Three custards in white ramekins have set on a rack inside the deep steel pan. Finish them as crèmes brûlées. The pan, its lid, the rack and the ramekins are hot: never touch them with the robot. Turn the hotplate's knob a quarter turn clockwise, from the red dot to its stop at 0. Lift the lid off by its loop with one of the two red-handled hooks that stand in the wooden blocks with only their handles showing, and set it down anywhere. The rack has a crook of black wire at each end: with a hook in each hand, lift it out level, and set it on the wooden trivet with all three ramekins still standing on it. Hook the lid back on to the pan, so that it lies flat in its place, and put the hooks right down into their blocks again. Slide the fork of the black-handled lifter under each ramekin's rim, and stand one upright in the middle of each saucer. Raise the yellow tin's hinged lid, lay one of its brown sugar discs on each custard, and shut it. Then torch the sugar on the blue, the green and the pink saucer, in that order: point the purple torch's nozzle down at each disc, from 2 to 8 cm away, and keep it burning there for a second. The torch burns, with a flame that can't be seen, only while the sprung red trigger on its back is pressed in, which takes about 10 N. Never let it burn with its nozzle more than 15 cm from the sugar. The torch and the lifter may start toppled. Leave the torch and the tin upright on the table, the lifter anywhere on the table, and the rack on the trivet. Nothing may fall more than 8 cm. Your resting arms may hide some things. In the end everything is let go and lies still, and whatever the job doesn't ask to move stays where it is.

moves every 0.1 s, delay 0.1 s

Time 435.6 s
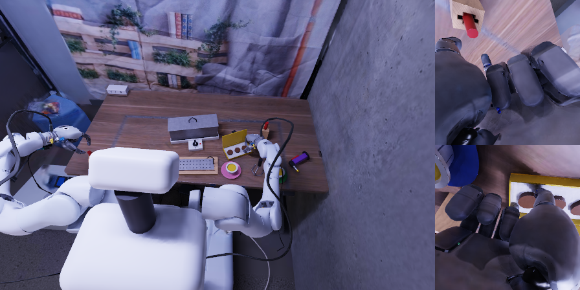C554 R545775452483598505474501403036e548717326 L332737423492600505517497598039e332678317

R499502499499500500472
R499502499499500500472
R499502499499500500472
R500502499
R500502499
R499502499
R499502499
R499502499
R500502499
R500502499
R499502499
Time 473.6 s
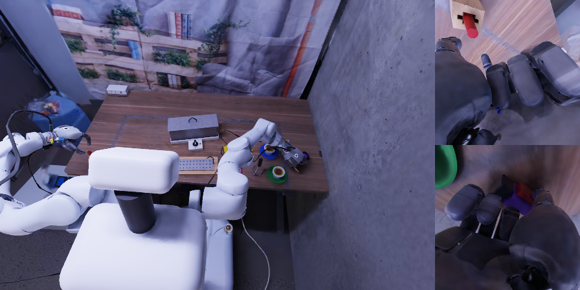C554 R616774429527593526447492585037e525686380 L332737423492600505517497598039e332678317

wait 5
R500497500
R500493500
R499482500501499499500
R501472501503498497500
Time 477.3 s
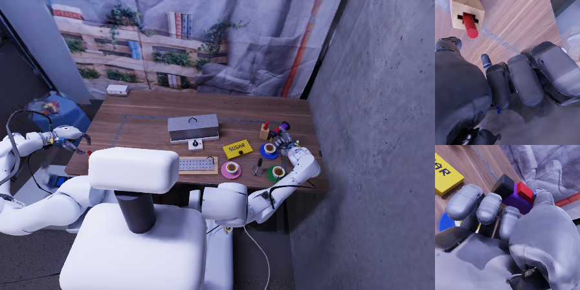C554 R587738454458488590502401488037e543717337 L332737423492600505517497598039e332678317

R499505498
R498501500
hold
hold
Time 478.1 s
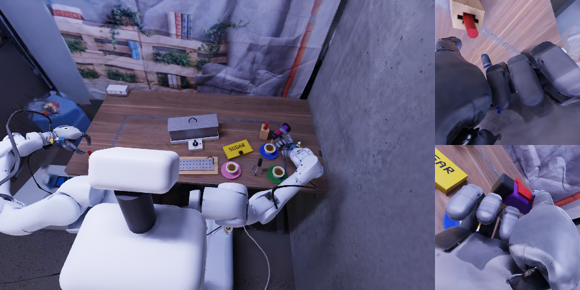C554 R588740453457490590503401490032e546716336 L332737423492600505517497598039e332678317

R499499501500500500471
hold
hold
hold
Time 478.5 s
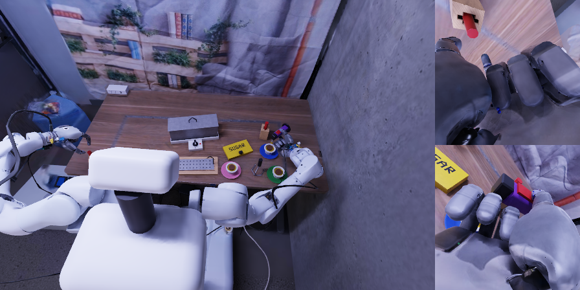C554 R587740453457490590504400491032e546716336 L332737423492600505517497598039e332678317

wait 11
R500500500500500500514
R500500500500500500508
R500500500500500500508
hold
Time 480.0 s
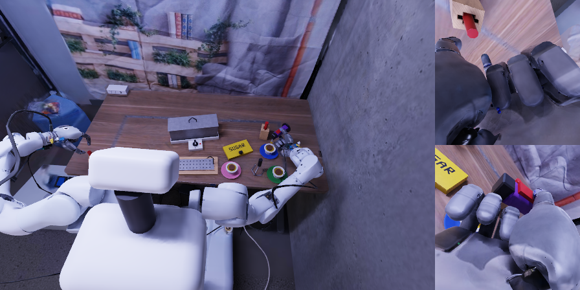C554 R587740453457490590503401490036e546716336 L332737423492600505517497598039e332678317

hold
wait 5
R501499497
R501498494
R504500480
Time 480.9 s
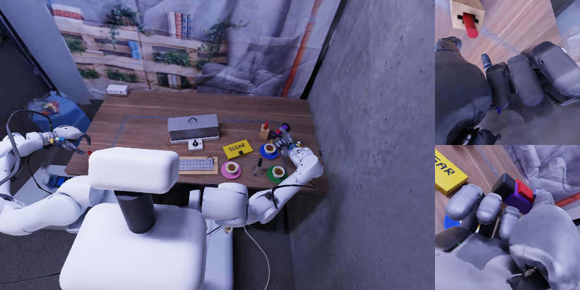C554 R587739453457489590504401490036e546716335 L332737423492600505517497598039e332678317

R507502467
R511506454
R511508449
R511509446
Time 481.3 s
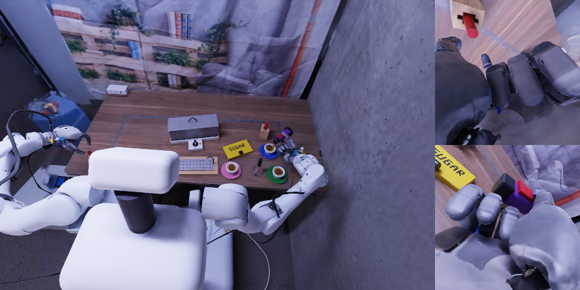C554 R589737441457488589504401489036e548717324 L332737423492600505517497598039e332678317

R511509446
R511507448e508494446
R510506450e508491446
R508508461
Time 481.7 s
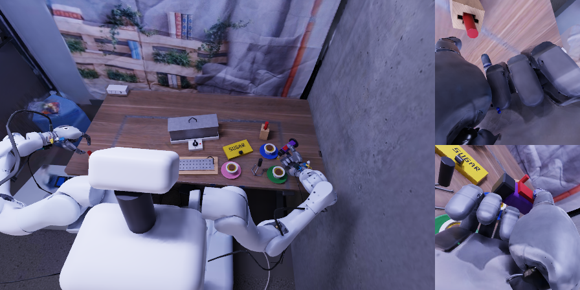C554 R592738422457488589504401488036e550717307 L332737423492600505517497598039e332678317

R506508473
R503503487e505493481
R502502494e505494486
R499504497
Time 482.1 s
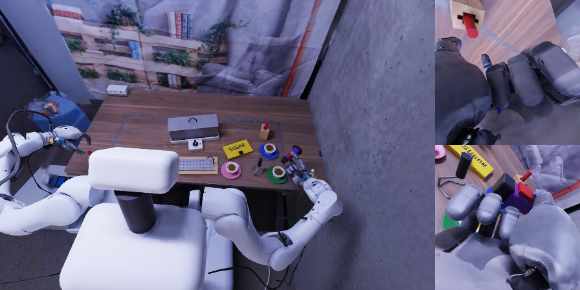C554 R594739413458489590504401489036e551715297 L332737423492600505517497598039e332678317

R498504499
R499502500
R500502499
R500502499
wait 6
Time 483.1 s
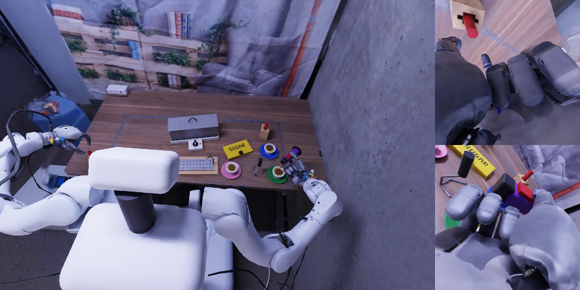C554 R594740413457490590504401490036e552714295 L332737423492600505517497598039e332678317

hold
R500500500500500500463
R500500500500500500463
R500500500500500500470
R500500500500500500471
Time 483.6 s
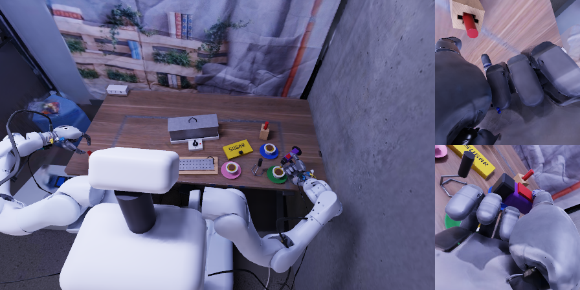C554 R594740413457490590503401490033e552714295 L332737423492600505517497598039e332678317

R500500500500500500471
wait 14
R500500500500500500514
R500500500500500500510
R500500500500500500510
hold
hold
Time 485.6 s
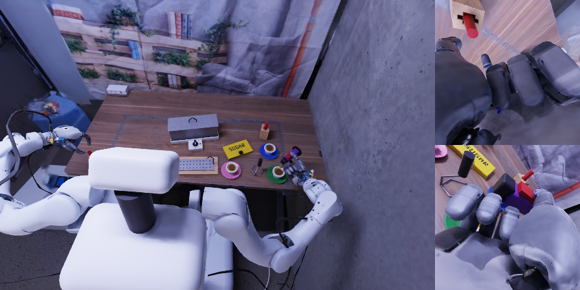C554 R594740413457490590503401490038e552714295 L332737423492600505517497598039e332678317

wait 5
R497496500
R495492501500499500500
R484480503501497500500e505493489
R475470505501496499500e508489484
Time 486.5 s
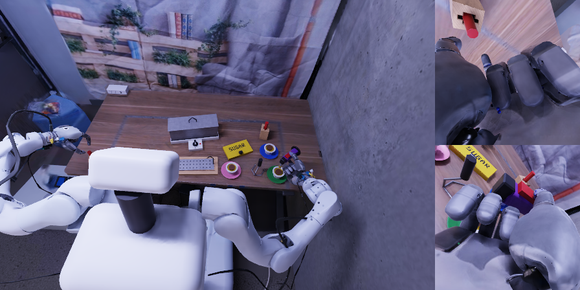C554 R592738413456489589504401490038e552714295 L332737423492600505517497598039e332678317

R463474504499494499500
R458481503499493499500
R453487506500492499500e506489483
R449494507500492499500e508487482
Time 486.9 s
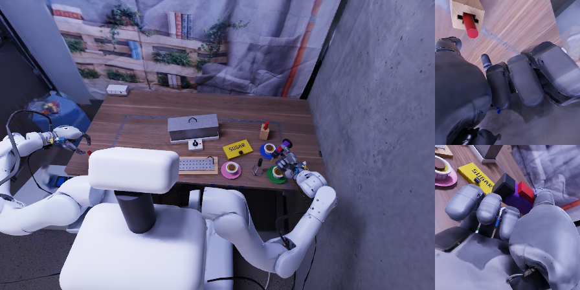C554 R578727416450489586504401489038e554711290 L332737423492600505517497598039e332678317

R444504504498490499500
R443505504498490500500
R445502507500490500500
R445501508500490500500e504496500
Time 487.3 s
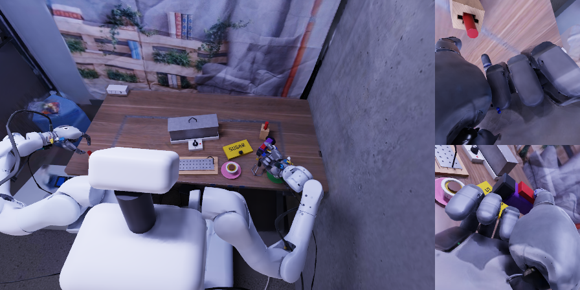C554 R557727418440490579505401491038e555709287 L332737423492600505517497598039e332678317

R449508508500492500500e502498500
R450516505500492500500
R456528503500494501500
R460530505500495501500
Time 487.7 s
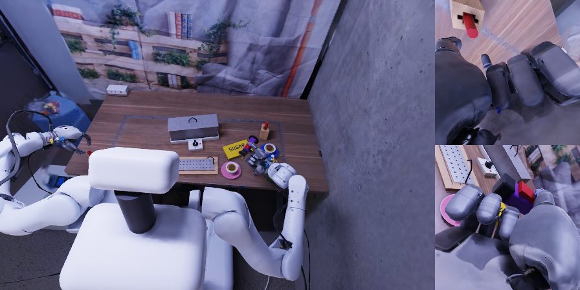C554 R539732421432491572505400491038e554709287 L332737423492600505517497598039e332678317

R470524504500497501500
R478514504
R489506503
R495500501
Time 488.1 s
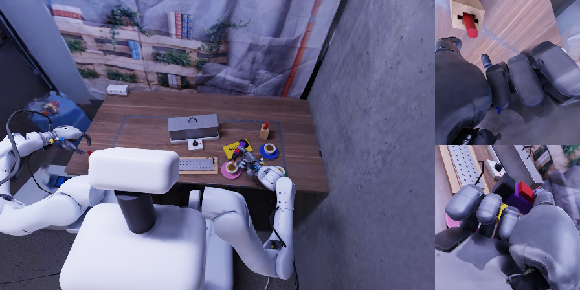C554 R529741422429491570506400492038e550713288 L332737423492600505517497598039e332678317

R499497501
R500498501
R500498501
R500498501
R500498501
R500498501
R500498501
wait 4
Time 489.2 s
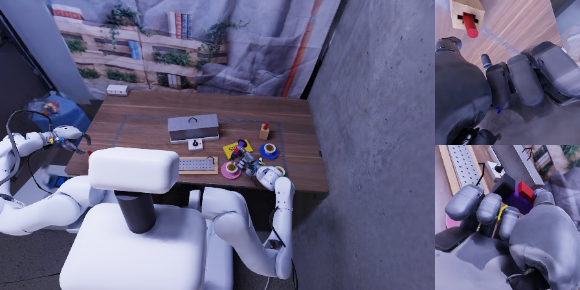C554 R528740422429490570506401492038e549714288 L332737423492600505517497598039e332678317

hold
R500500500500500500461
R500500500500500500461
R500500500500500500470
R500500500500500500470
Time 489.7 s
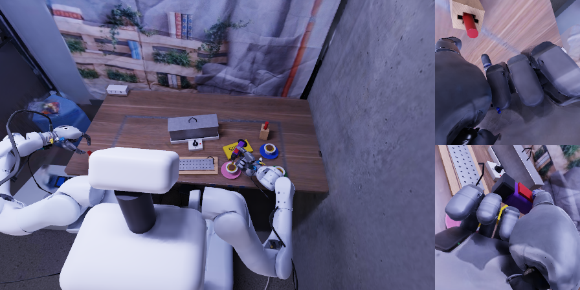C554 R528740422429490570506401492033e549714288 L332737423492600505517497598039e332678317

R500500500500500500470
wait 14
R500500500500500500514
R500500500500500500510
R500500500500500500510
hold
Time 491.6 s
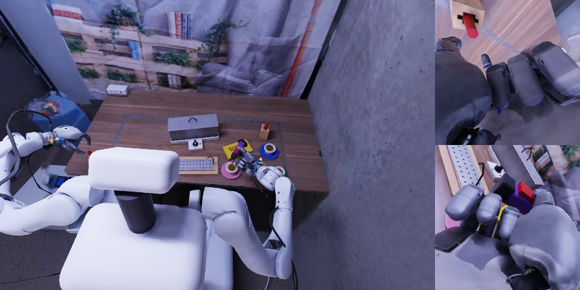C554 R528740422429490570506401492038e549714288 L332737423492600505517497598039e332678317

hold
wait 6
R506493501501503502500
R511485503502506505500
R524469505504513509500
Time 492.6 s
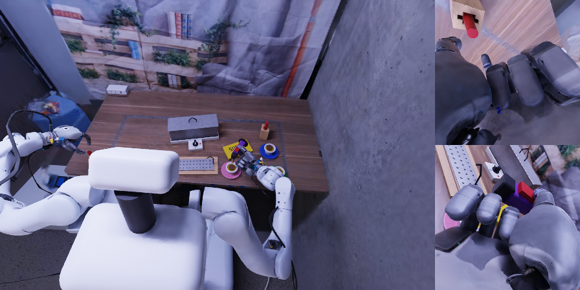C554 R529738423431487571508401490038e548714287 L332737423492600505517497598039e332678317

R533459505505518513500
R539455506506521515500
R541457506506522515500
R544470507505523517500
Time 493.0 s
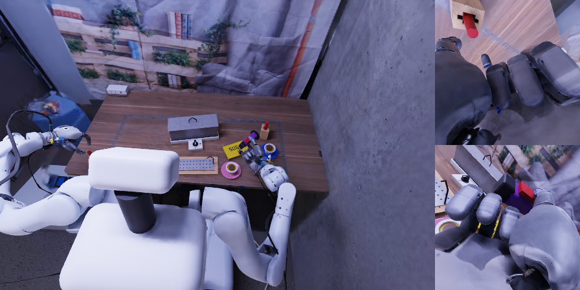C554 R542722426455471584523405479038e541717284 L332737423492600505517497598039e332678317

R545482508505524520500
R547494509504525523500e473511504
R546497510504524525500e476510509
R544501511503522526500
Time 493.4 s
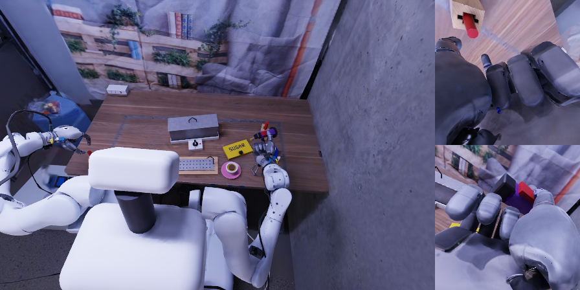C554 R562715429497458591539416462038e530722286 L332737423492600505517497598039e332678317

R545500512503522527500
R547499513502520529500
R547497514502518531500e504506535
R550495514502518531500e517502537
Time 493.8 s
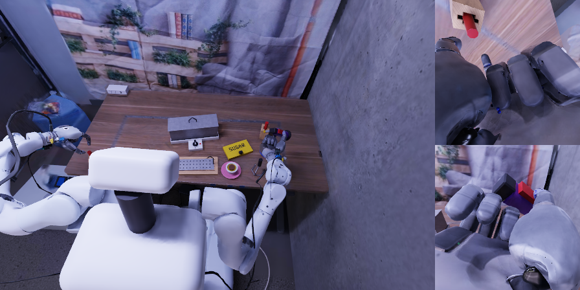C554 R581716432541464584555436446038e522726297 L332737423492600505517497598039e332678317

R549498513501516530500
R543508513501512528500
R542515512502510525500e520495532
R537537509501508522500e521494516
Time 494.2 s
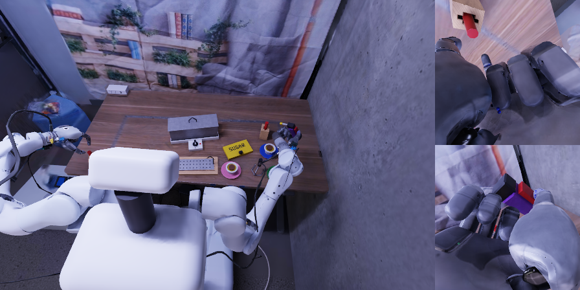C554 R599719437567486573565463433038e528727312 L332737423492600505517497598039e332678317

R533552506500506518500
R530564504499505518500
R530563504500505518500e513495514
R528560505500505517500e515493516
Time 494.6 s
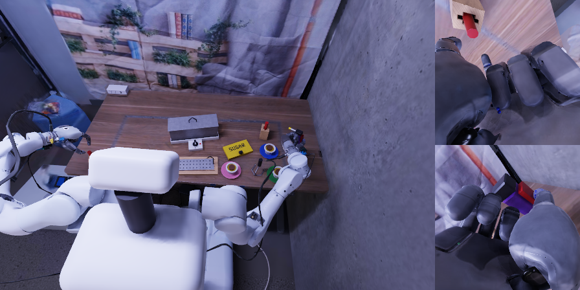C554 R611739440574505567567482428038e533725318 L332737423492600505517497598039e332678317

R526558503499505515500
R517546503500503511500
R511534502500502506500
R506519501
